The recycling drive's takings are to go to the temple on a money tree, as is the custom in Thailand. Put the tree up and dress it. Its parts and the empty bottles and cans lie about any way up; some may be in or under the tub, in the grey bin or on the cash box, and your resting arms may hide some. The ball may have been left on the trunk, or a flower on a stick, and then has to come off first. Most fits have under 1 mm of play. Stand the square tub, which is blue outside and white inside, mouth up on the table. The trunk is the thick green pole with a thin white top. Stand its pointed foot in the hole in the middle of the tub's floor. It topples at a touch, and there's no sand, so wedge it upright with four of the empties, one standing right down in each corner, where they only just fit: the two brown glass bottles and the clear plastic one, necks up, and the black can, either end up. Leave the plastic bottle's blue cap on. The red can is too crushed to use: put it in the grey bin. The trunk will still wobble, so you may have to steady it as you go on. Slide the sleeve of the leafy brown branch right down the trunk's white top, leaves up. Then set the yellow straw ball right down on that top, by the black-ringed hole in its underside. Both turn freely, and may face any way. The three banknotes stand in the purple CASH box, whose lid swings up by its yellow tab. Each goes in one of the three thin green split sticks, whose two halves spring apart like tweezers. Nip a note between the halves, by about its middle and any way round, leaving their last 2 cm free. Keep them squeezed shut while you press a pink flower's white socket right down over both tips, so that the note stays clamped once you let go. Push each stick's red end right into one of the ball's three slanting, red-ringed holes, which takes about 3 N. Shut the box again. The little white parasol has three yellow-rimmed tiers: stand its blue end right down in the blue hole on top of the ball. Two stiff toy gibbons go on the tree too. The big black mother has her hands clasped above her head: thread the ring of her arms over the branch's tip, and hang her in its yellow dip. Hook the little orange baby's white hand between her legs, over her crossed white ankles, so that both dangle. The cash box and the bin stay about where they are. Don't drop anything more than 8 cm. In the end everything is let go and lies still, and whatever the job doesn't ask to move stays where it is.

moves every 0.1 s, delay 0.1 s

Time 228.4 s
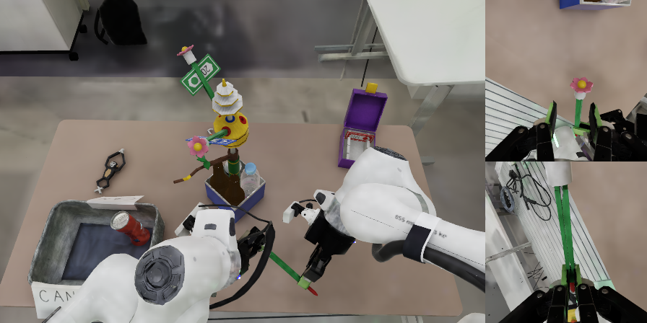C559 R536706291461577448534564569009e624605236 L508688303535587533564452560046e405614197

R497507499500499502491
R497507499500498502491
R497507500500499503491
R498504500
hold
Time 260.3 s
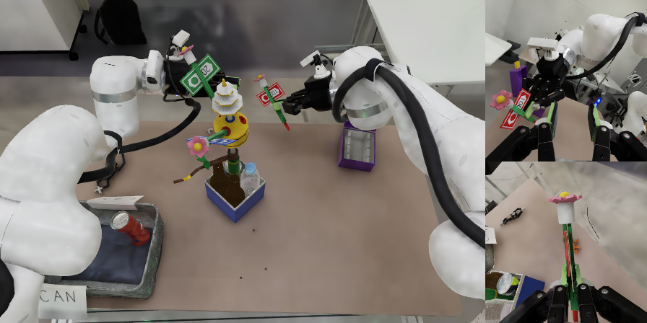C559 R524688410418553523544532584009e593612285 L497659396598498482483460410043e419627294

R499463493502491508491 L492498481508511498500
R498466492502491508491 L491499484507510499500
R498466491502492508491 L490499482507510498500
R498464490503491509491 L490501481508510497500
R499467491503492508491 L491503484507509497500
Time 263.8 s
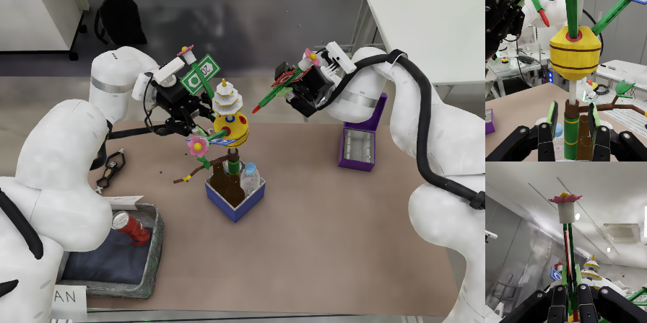C559 R519625364453434441448467579009e597630307 L486668370573499432432502427043e416641306

R498502497500497507491e500511509
Re504504503
R503497501
R502499499
R498501499
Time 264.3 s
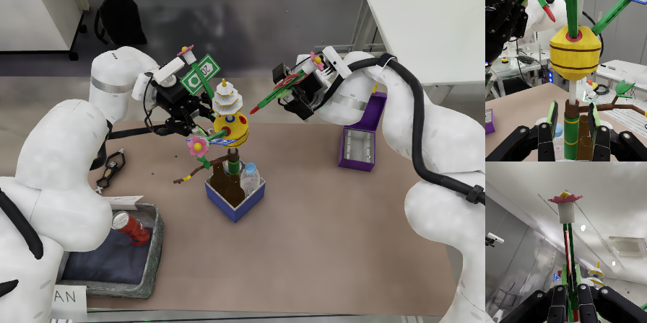C559 R518625364459431440448464577009e596632309 L486668370573499432432502427043e416641306

hold
hold
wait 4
R496504500 L508500493
R491509500 L516500486
R490510500 L521500483
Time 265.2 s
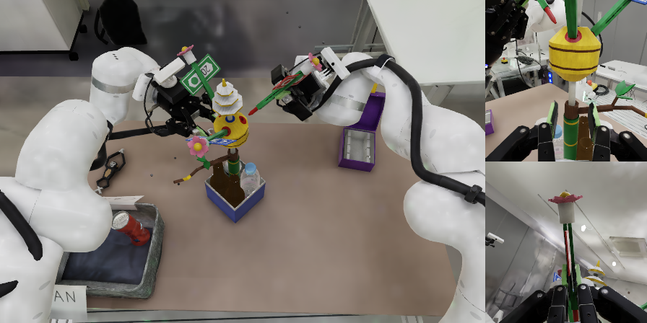C559 R517627364459431441448464578009e596633310 L488667367573499431431502427043e417640305

R494507499 L517500486
R498503499 L510501490500499501500
R498503499 L507501493
R497503499 L507500494
R497503499 L506500495
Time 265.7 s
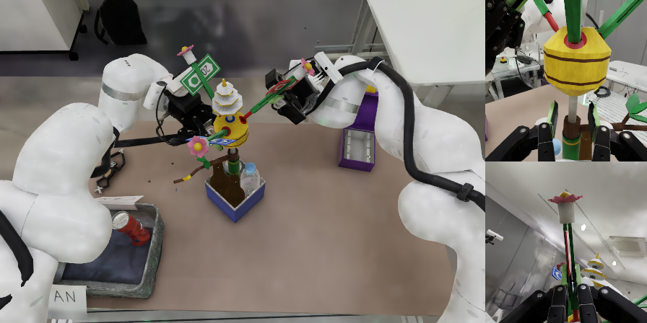C559 R515629363459431440448464577009e595635311 L495667362573500432432501427043e420634300

R497503499 L505501495
R497503499 L506501495
R497503499 L506500495
R498503499 L505501496
R499502500 L503501498500500500460
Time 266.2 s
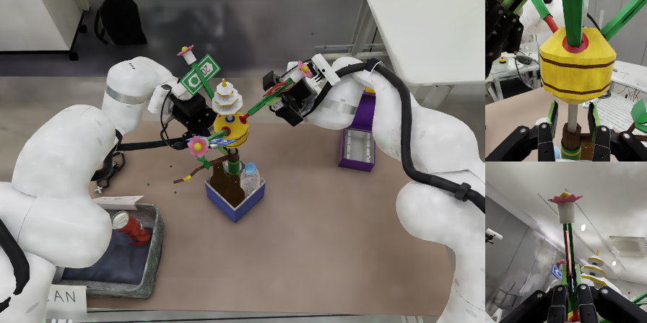C559 R514630363459431441448464577009e594635311 L497667359573500432432501427043e421632298

L502500500500500500460
L501500501500500500460
L501500501500500500470
L501500501500500500479
L500500501500500500488
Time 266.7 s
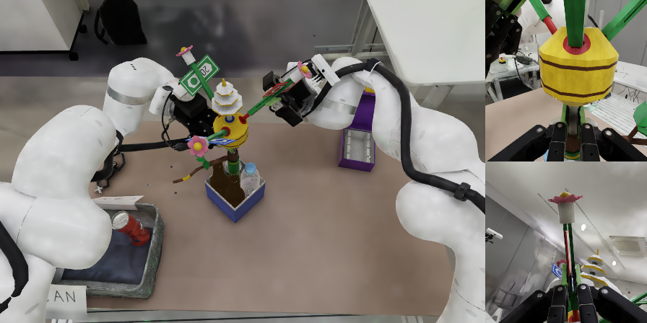C559 R514630363459431440448464577009e594635311 L498667359573500432432501427012e421632298

L500500501500500500488
L500500501500500500488
hold
hold
hold
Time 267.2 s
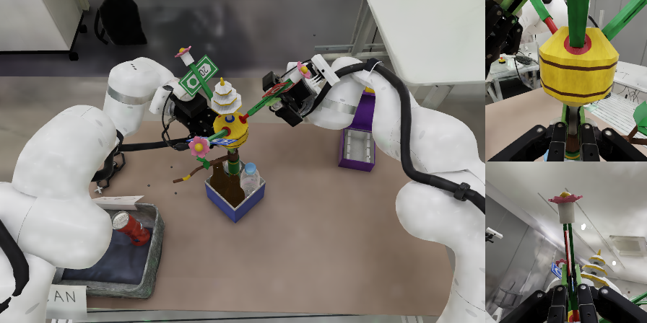C559 R514630363459431440448464577009e594635311 L498667359573500431431501427013e421632298

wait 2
R496503500500499499491
R493506500499499499491
R492507500498499499491
R494506500
R496504500499499499491
R495504500
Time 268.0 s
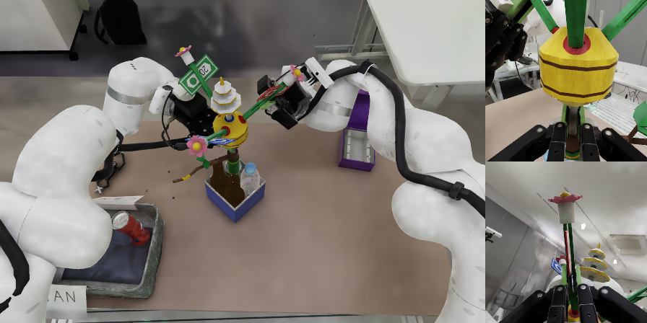C559 R511633363459430441446466577009e593637312 L498667359573500432432501427013e421632298

R495505500
R494506499 L502500500
R494507499 L503500500
R495507499 L503500500
R494507499 L503500500
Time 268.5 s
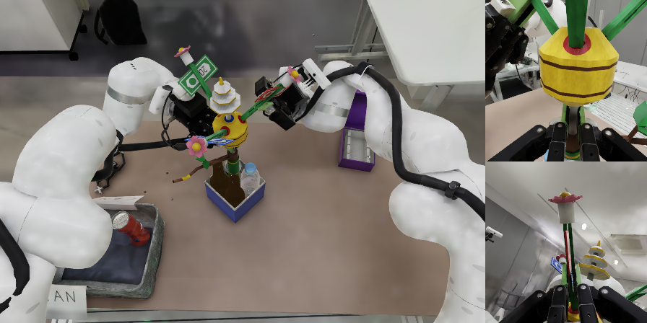C559 R510634363460430441446466577009e592638313 L498667359573500431431501427013e421632298

R494506499 L503500500
R494506499 L503500500
R494506499 L503500501
R494506499 L503500501
R494506499 L503500501
R494506499 L503500501
R494506499 L503500501
R494506499 L503500501
R494506499 L503500500
R494506499 L503500500
R494506499 L503500501
R496504499500500499524 L503500501500499500526
R498502500500500499524 L503500501500499500526
R498502500500500499523 L502500501500499500526
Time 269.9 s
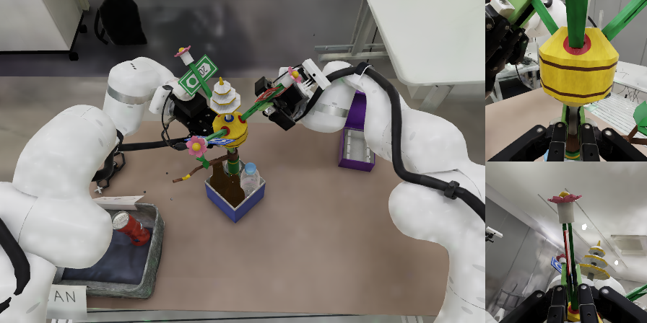C559 R510634363460430441446466577014e592638313 L498667359573500432432501427017e421632298

R502498501500500500514 L498499498499501500517
R502498501500500500506 L496500500499500500508
hold
R505503506 L494501505
R510507513 L488500511
